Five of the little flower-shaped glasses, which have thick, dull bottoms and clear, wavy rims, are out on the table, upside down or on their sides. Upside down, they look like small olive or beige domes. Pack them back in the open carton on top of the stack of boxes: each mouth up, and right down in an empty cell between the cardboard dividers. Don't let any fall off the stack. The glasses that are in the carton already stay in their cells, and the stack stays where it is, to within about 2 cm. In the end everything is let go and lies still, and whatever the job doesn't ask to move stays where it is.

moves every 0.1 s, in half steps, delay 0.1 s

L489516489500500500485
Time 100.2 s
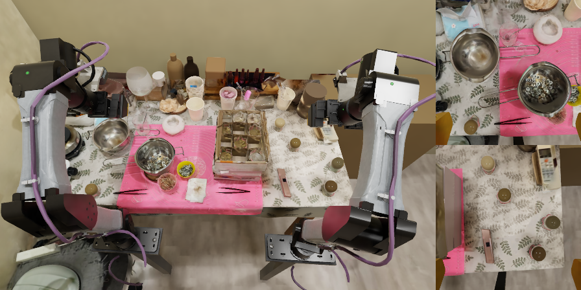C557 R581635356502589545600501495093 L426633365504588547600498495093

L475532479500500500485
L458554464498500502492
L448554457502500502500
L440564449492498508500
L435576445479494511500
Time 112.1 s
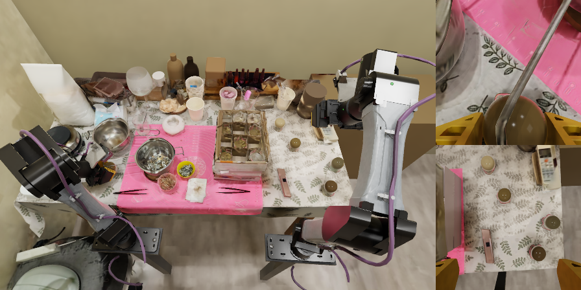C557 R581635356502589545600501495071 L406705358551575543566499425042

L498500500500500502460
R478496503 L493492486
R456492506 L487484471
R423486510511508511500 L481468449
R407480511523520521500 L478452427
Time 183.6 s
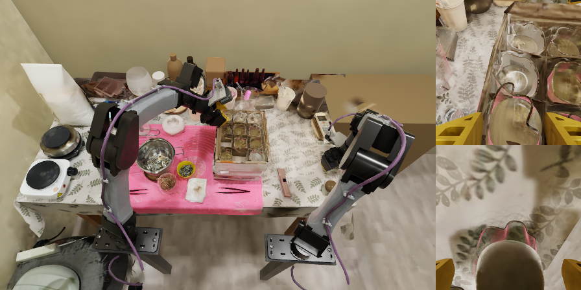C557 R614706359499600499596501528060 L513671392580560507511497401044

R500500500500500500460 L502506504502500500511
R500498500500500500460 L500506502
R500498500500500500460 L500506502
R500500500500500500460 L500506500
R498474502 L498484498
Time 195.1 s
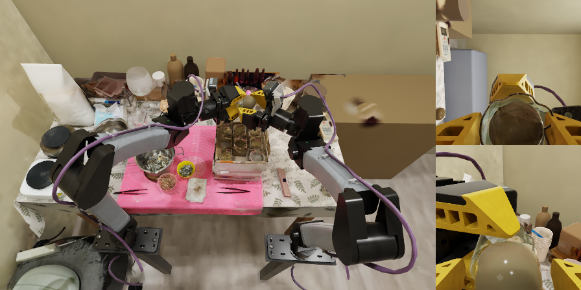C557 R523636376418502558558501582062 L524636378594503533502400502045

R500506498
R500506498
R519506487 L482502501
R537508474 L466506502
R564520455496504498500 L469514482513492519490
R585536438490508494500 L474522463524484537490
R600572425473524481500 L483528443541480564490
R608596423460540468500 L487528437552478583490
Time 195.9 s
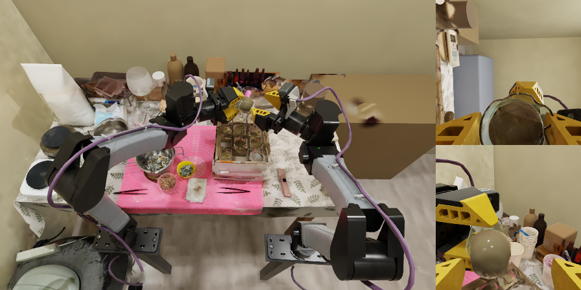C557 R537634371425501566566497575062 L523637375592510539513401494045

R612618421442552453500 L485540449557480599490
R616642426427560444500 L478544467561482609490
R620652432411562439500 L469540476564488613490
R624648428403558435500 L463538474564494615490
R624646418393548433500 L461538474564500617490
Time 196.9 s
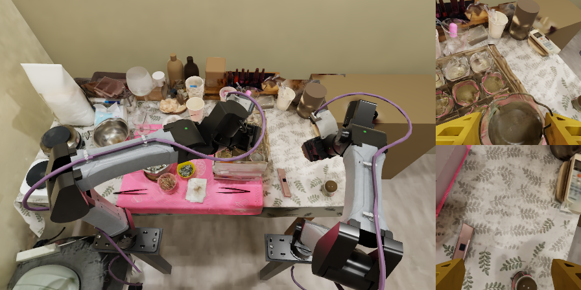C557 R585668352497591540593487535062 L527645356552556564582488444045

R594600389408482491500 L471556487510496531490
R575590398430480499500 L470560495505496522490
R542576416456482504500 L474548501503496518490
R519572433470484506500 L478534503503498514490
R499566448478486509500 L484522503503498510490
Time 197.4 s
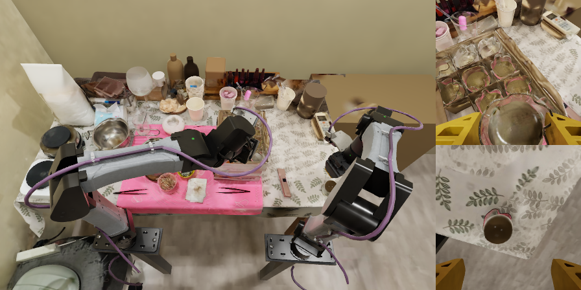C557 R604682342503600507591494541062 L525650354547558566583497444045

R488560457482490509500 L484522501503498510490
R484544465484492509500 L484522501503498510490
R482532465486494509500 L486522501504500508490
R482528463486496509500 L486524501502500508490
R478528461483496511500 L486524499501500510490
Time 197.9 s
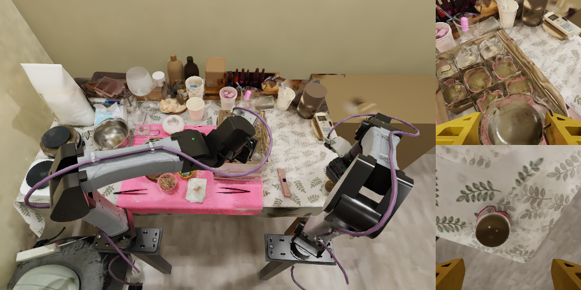C557 R605686341504600507590493543062 L525650354546558567583498445045

R476528459483496511500 L484522499501500510490
R476526459481496511500 L484522499501500510490
R476526459481496511500 L484522499501500510490
R476526459481498511500 L484522499501500510490
R478526459483498511500 L484522499501500510490
R476526459483498511500 L486520499502500508490
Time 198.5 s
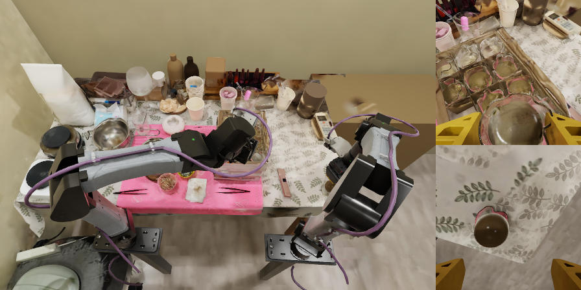C557 R605686341504600507590493543062 L524652354545559567583499445045

R476526459483496513500 L490510501
R476526459481496513500 L494500502
R476526459483496513500 L496496502
R476526459483498511500 L496496502
R476526459483498511500 L496496502
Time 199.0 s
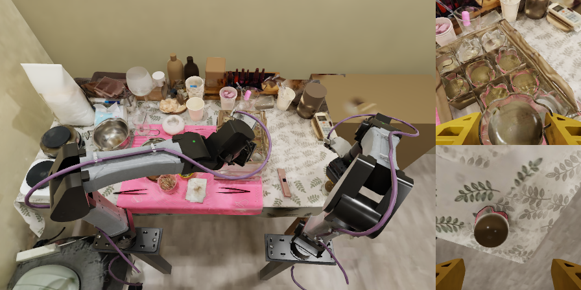C557 R605687341504600506590493544062 L523654354544560567583502444045

R476526459483498511500 L496496502
R476524459483498513500 L496496502
R476524459483498513500 L496494502
R476524459483498513500 L498494502
R476524461483498511500 L498494500
R476524461483498511500 L498492500
R478522463483498511500 L498494502
R480518467486498509500 L498494502
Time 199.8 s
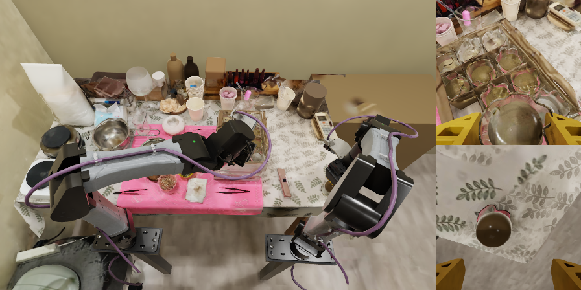C557 R605687340504600505590494544062 L523654354543560567583502444045

R480518467486498509500 L498494500
R480518467486498509500 L498494500
R480518467485498511500 L498494500
R480518467485498511500 L498492500
R481514471488498509500 L498492500
R481512473488498509500 L498492500
R481512473488498509500 L498492500
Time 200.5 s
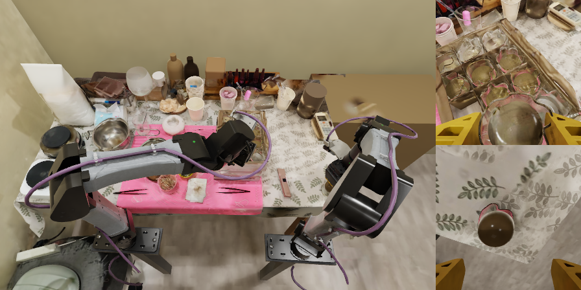C557 R604688340503600504590495544062 L523654354543560567583502444045

R481512473488498509500 L498492500
R481512473488498509500 L498492500
R483512473488498509500 L498492500
R483512473488498507500 L498494500
R485510475490498507500 L498494500
R487508479492500506500 L498494500
R487506481492500506500 L500494500
R489506481492500506500 L500496500
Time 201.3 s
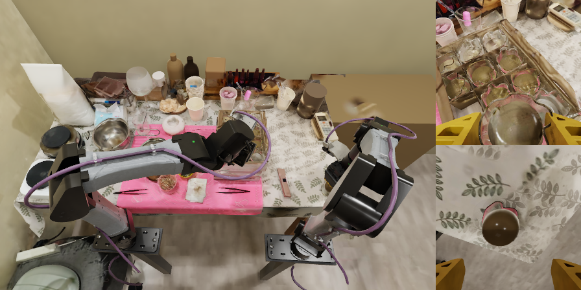C557 R604689339502600502589498545062 L523654354544560567583502444045

R489506481492500506500 L500496500
R489506481492500506500 L500496500
R489526487492500506517 L500518500
R488548491492500506517 L502540498
R490562496494500504509 L502556498
R498558504 L504554498
R505544512 L510540500
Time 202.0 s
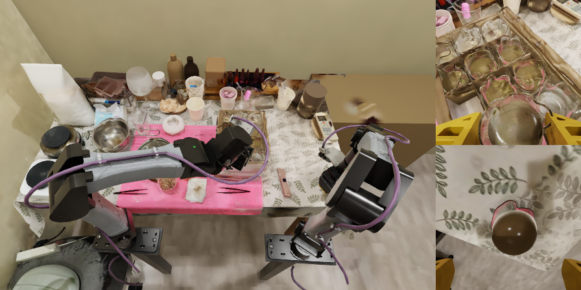C557 R601697335497600496589504545078 L522661354543561567583503445045

R507526516506500496500 L512524501
R507524514506500496500 L512524501
R505522512504500496500 L512526501
R502526508 L510532500
R502524508 L508536498
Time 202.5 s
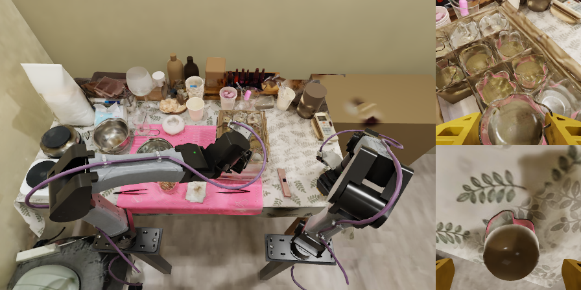C557 R602702336498600498589503545078 L522664354544558568583501445045

R502522508 L508538498
R502522508 L508540498
R502520506 L508540498
R502516506 L510536499
R502510506 L508534500
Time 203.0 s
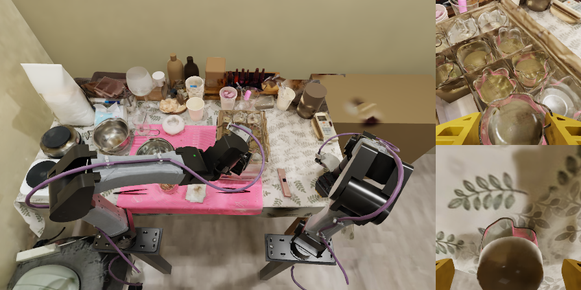C557 R602705337498600498589502545078 L522666354545557568583500445045

R502506506 L508532500496500506490
R500504504 L508532500496500506490
R500504504 L506532500496500506490
R498504504 L508532500496500506490
R498504504 L508532500496500506490
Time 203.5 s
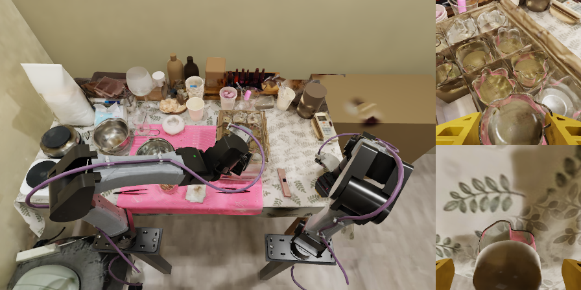C557 R603705337499600499589501545078 L522666354545557568583500445045

R498504502 L506532500496500506490
R498504502 L508532500496500506490
R498504502 L508532500496500506490
R498502502 L506532500496500506490
R498502502 L508532500496500506490
L506532500496500506490
R498502502 L506532500496500506490
R498502502 L506532500496500506490
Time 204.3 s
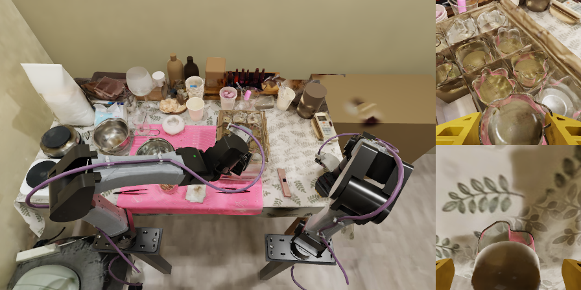C557 R603705337499600499589501545078 L522666354545557568583500445045

L506532500496500506490
L508532500496500506490
L506530500496500506490
L502522500
L500510500
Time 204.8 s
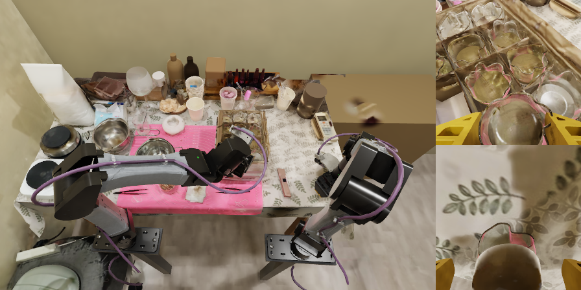C557 R602706337499600499589501545078 L523669354545559567583501444045

L500508500
L500508500
L500508500
L500508498
R500500500500500500460 L500508498500500502514
R500500500500500500460 L500506498500500500512
R500500500500500500460 L500504500500500500511
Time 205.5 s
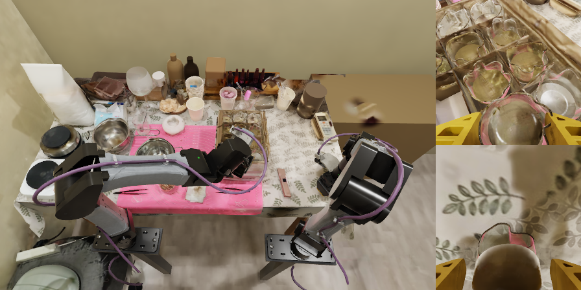C557 R602706337499600499589501545044 L524669354545559567583501444056

R500500500500500500460 L498504500
R500500500500500500460 L496504500
R500500500500500500460 L496504498
R498476500 L496482498
R498450500 L496458498
R486414507516502501490 L496432500489496485500
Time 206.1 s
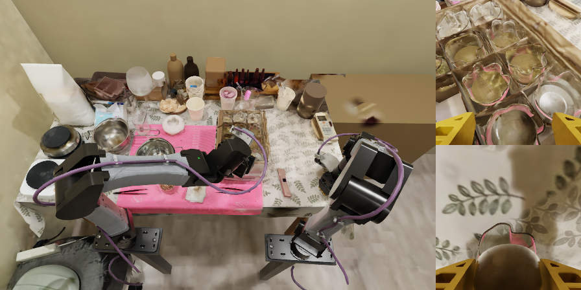C557 R602706337499600498589502545044 L524669354545559568583501444056

R477378517532506498490 L498404500480492467500
R448348537558508499490 L494394498463488438500
R417338552574506508490 L490390498452484416500
R387348562585502522490 L490392496443488401500
R373360566590498535490 L495402490439492393500
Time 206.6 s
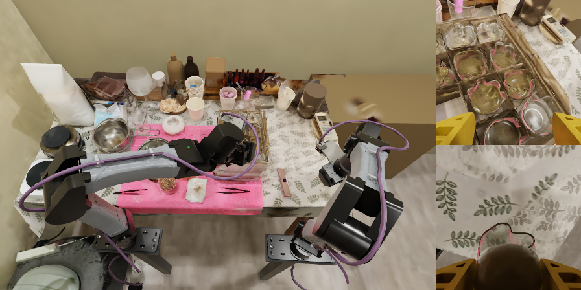C557 R594682342504595529590484541044 L523655356557553563582464456056

R360372569592490551490 L495412490435500389500
R354380571593482561490 L497414490436508387500
R356372583595470569490 L490402498438518385500
R353360589599460571490 L482388501440526383500
R351346591592448573490 L470386508449534393500
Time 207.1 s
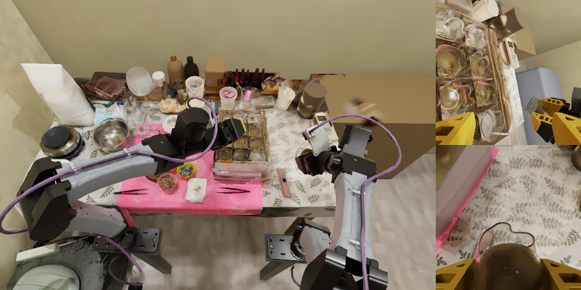C557 R568667352472567568590494542044 L517647361580532551543411487056

R349336587588440573490 L461388512459542406500
R350326583583434566490 L472416507477538433500
R350324577577432562490 L490452503492534460500
R363336563568440549490 L511486489497528480500
R377346550560448539490 L517502485499522490500
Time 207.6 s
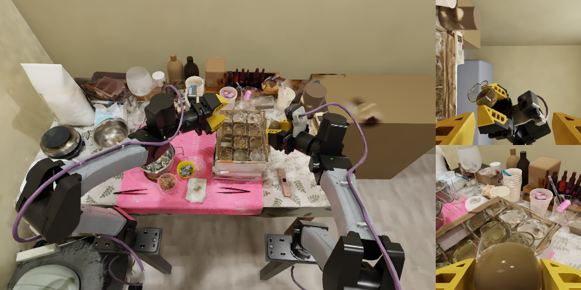C557 R539653369430525566570512570044 L511638369592506539505400502056

R402360535555466527490 L511496483502516492500
R420372530547480516490 L507490486504512494500
R449392523544490510490 L503490486504510496500
R473412521538498506490 L503492488502508498500
R495428520534504506490 L501494488502508498500
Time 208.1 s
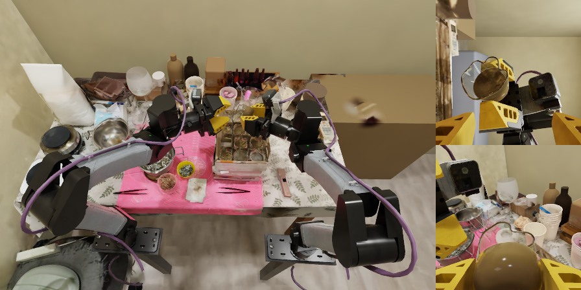C557 R523646374418511555556512582044 L513638369593503536502400502056

R501430516530504503490 L500496490500506498500
R501430510530502503490 L500496490500506498500
R500432508528502503490 L500496490500506500500
R500432506528500503490 L500496490500506500500
R500434506528500503490 L500496490500506500500
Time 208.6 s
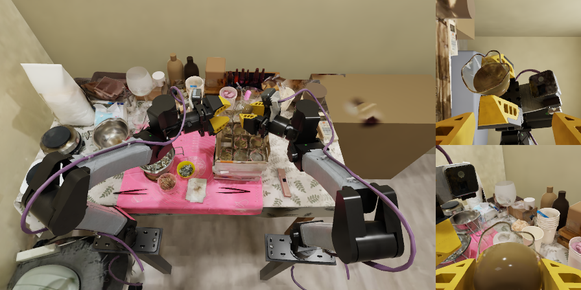C557 R523645375418510557558511581044 L513638369593503536502400502056

R500434506526500503490 L500496490500506500500
R500434506526500503490 L500496490500506500500
R500436506526500503490 L500496490500506500500
R502436506526500503490 L500496490500506500500
R502436506526500503490 L500496492
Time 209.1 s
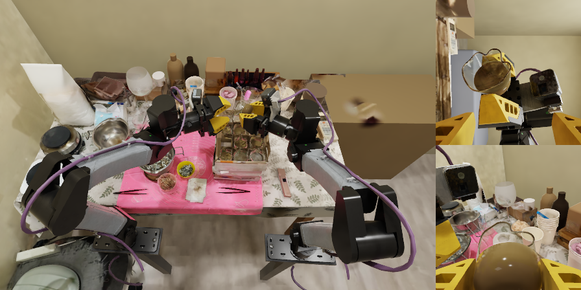C557 R523645375418509557558510581044 L513638368594503535502400502056

R500436506526500503490 L500496494
R500436506526500503490 L498496496
R500436506526500503490 L498496498
R500436506526500501490 L498496498
R500436506526500501490 L498496498
R500440506524500501490 L498496498
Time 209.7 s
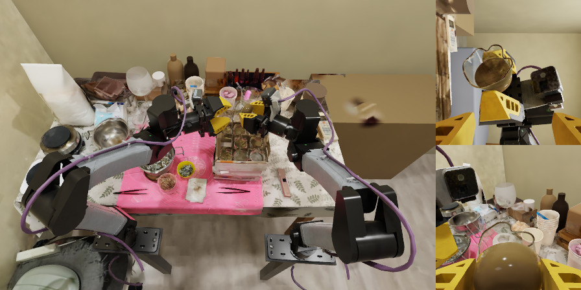C557 R523644375418509557558510581043 L513638367594503534502400502056

R502444504524500501490 L498496498
R502446504524500501490 L498496498
R502446504524500501490 L498496500
R500446504522500501490
R500448504522500501490 L498496500
R502448504522500501490
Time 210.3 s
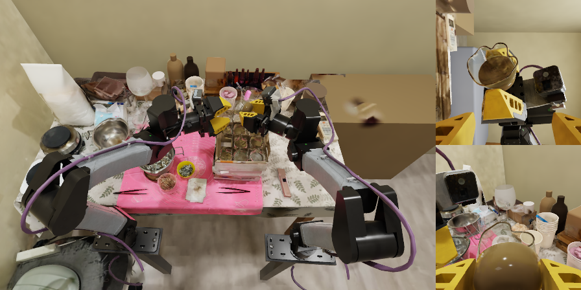C557 R523643375418508557558509581043 L513638367594503533502400502056

R502448504522500501490
R500448504522500501490
R500448504522500501490
R502450504522500501490 L498496500
R500448504522500501490 L500494498
R500448504522500501490 L500494498
R502450504522500501490 L500494498
R502450504522500501490 L500494498
R500500500500500500490 L500500500
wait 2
R500494500
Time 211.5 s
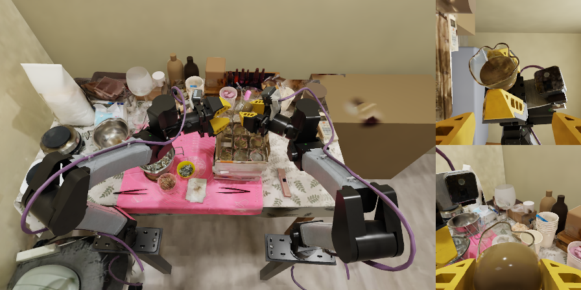C557 R523644376418508557558510581043 L513638367594503533503400503056

R500480500508500500490
R500454502520500501490
R500442502524500501490
R500444502524500501490
R500444502524500501490
R500444502524500501490
R500444502522500501490
R500446502522500501490
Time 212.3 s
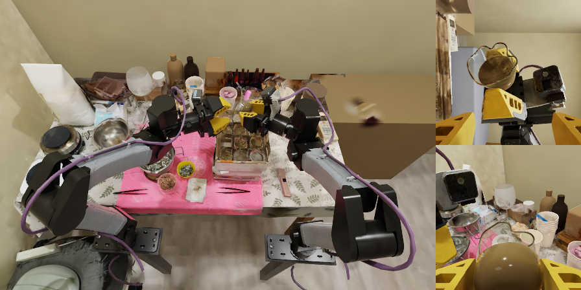C557 R523643376418508557558509581043 L513638367594503533502400502056

R500450502520500501490
R500458500518500501490
R500460500518500501490
R502462500516500501490
R502462500516500501490
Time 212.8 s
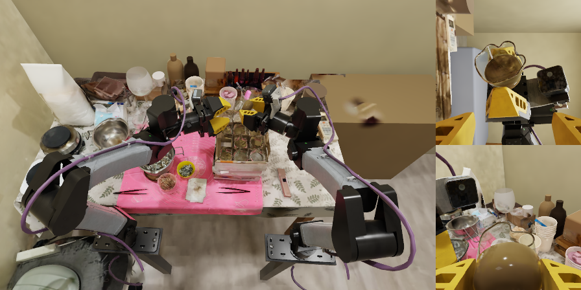C557 R523641376418506557558507581043 L513638367594502533502400502056

R500464498514500501490
R500464498514500501490
R502464498514500501490
R502464498514500501490
R502464498514500501490
R500464498514500501490
R500464498514500501490
R502466498514500501490
R500468498514500501490
R500470498514500501490
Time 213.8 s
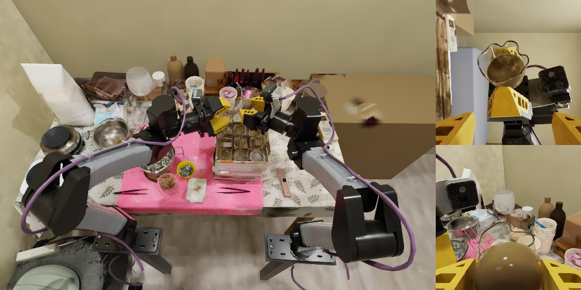C557 R523641376418505557558506581043 L513638367594502533502400502056

R500470498512500501490
R500472498512500501490
R502472498510500500490
R500472498510500500490
R500474498510500500490
R500474498510500500490
R500474498510500500490
R500474498510500500490
R502474498510500500490
R502474498510500500490
R500480498508500500490
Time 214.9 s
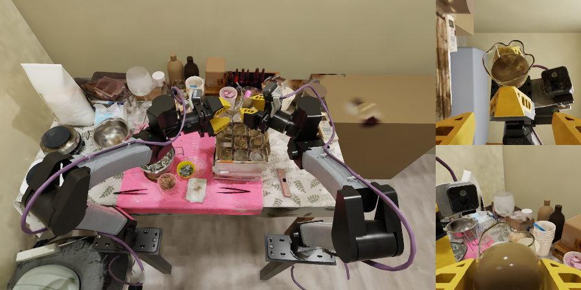C557 R523639376418504557558504582043 L513638367594502533502400502056

R500484498508500500490
R502486498506500500490
R502488496
R500490496
R500490498
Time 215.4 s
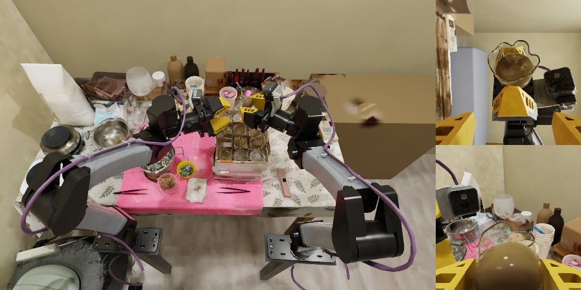C557 R523638376418503558558504582043 L513638367594502533502400502056

R500490498
R502490496
R502490498
R500490498
R500490498
R502490498 L500500500
R502490498 L500496500
R500490498 L500494500
R500490498 L500494500
R502490498 L500494500
R500490498 L500494500
R502490498 L500494500
R502490498 L500494500
R500490498 L500494500
R500490496 L500494500
R502490498 L500492500
R502490498 L500490500
R500490498 L500490500
R500490498 L500488500
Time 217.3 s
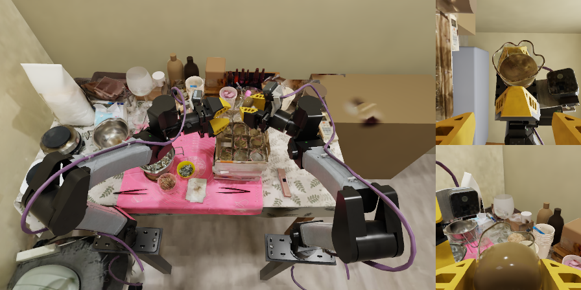C557 R523638376418503558558504582043 L513639367594504533503400503056

R500490498 L500488500
R502490498 L500488500
R502490498 L500488500
R500490498 L517486513504500498512
R500490498 L533486528502500498512
R502490498 L544486538502500498507
R502490498 L544490538
R500490498 L539492530
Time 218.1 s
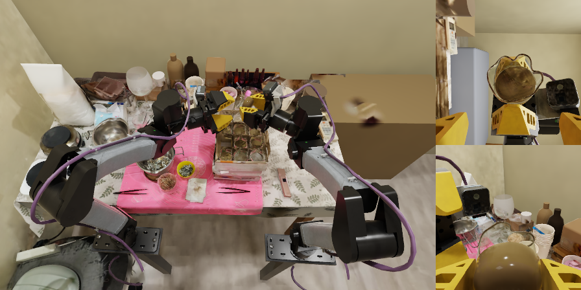C557 R523638376418503558558504582043 L517638373594504533503400503068

R500490498 L529490517
R500490498 L525490517
R500490498 L523490517
R500490498 L525490519504498496500
R500492498 L523492519
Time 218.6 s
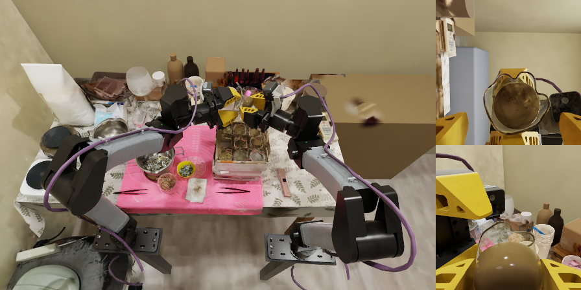C557 R523638376418503558558503582043 L520638376595504532503400503068

R500494498 L523490517504498496500
L523486517506498496500
L523484515506498496500
L517484511506496496500
L514488507504496496500
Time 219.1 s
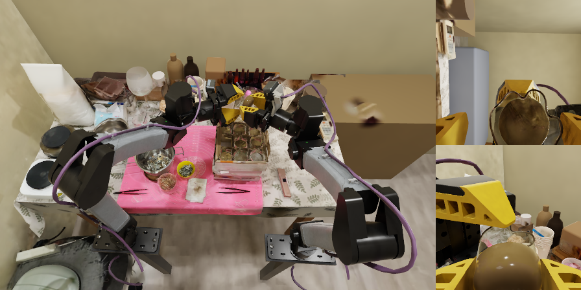C557 R523637376418502558558502582043 L523638378595504532503400504068

L512490505504496496500
L512490505504498496500
L512490505504498496500
L512490505504498496500
L512490505504498496500
L512490505506498496500
L512490505506498496500
L510488502506498496500
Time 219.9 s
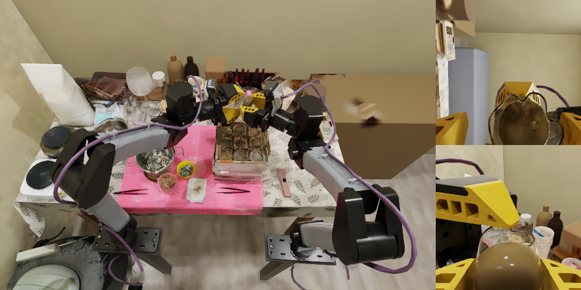C557 R523637376418502558558502582043 L523639378595505532503400504068

L508486502506498496500
L508484502506498496500
L506484502506498496500
L506484504506498496500
L506484504506498496500
L506484504506498496500
L506486502506498496500
L506486502506498496500
L506488502504498496500
L506488502
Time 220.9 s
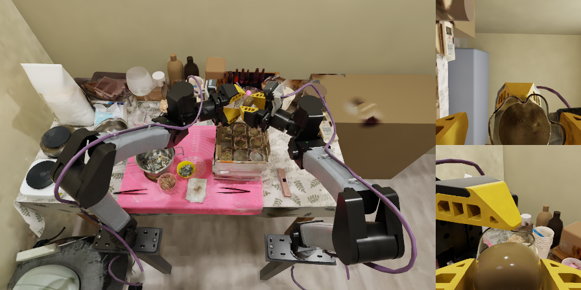C557 R523637376418502558558502582043 L523639378594504533503400504068

L506488502
L506488502
L504490502
L504490502
L504492502
L504494502
L504494502
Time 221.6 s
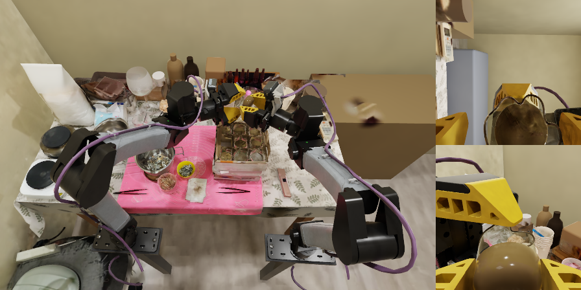C557 R523637376418502558558502582043 L524638379594503533503400503068

L504494500504500498460
L504494500504500498460
L504496500502500498460
L502502500500500500460
L504504500500500500460
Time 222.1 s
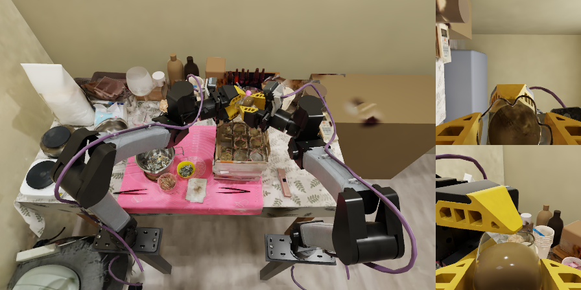C557 R523637376418502558558503582043 L524637379594502533502400502045

L504502500500500500460
L502502500
L502502500
L502502500
L504502500
L504502500
L504502500
L502502500
L504502500
L502502500
L502502500
L504504500
hold
L502504500
R500500500500500500520 L502504500
R500500500500500500520 L504504500
R500500500500500500519 L502504500
R500508500
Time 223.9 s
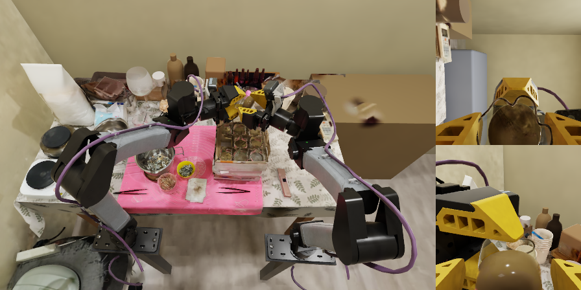C557 R523635376418500558558500582062 L524638379594503533502400502045

R500512500494500500500 L500496500
R500514500492500500500 L500496498
R500514500492500500500 L500496498
R514514491492500498500 L480498507
R527516483492500498500 L459500516502500500490
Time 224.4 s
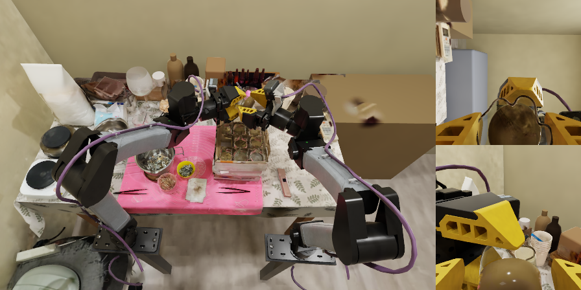C557 R523635376418499558558499582062 L524638379594503533502400502045

R546518468492500500500 L456506506521496517490
R556530459488500497500 L456510496538492534490
R567546445482496499500 L467516474559494557490
R571556435476492499500 L468510464575496572490
R567562437474490499500 L472510463584500582490
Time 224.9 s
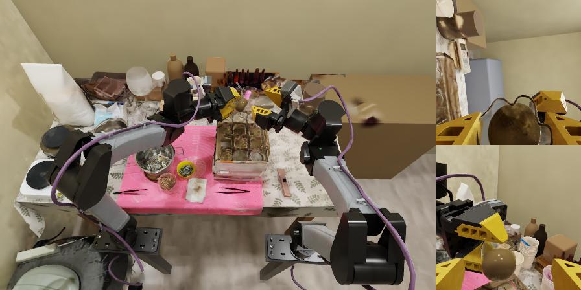C557 R536629369421494562562491578062 L518641380591514538522404484045

R557562439472488501500 L476510467586504590490
R539564448470486502500 L475510473585512594490
R532564456470486504500 L471514473583516598490
R520562465470488506500 L467516470579524600490
R513560473470490508500 L464520466577530600490
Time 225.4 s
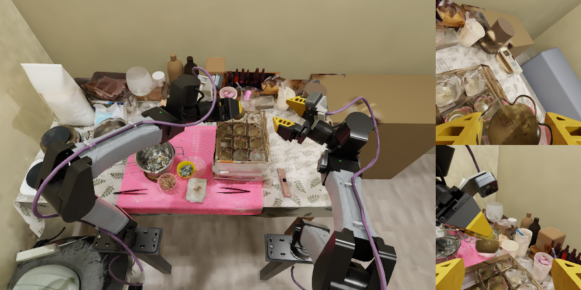C557 R547629361421496561561489579062 L518643375580540544560445442045

R503558482472490509500 L462518464568532591490
R501556488472492509500 L462520464558532583490
R500556494471494511500 L462532462539524560490
R502554496471496511500 L464538462526514537490
R502554496471496511500 L467534470515508519490
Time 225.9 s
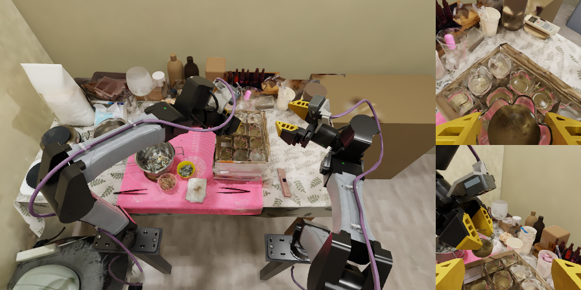C557 R547630359419497559558490580062 L516649370566559547561493421045

R502552498474498509500 L471532477509504510490
R504552498474498509500 L483510487508502504490
R504552498474498509500 L488494491510502500490
R504552498471498511500 L490486494510502499490
R504552498471498511500 L490486492508504496490
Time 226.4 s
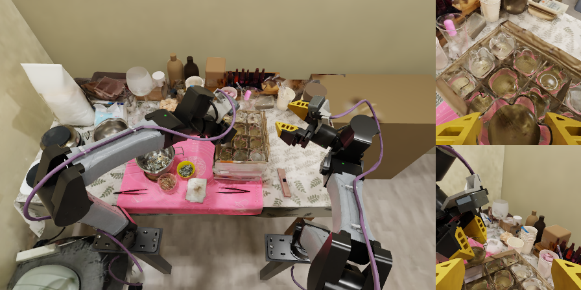C557 R547630359419497558558490581062 L514655368563562546561497421045

R504552498471498511500 L490486492508504496490
R504552498474498509500 L490486492508504496490
R502552498474498509500 L490488492508502498490
R502546500476498509500 L491488490506502498490
R502538500478498509500 L489488489506502498490
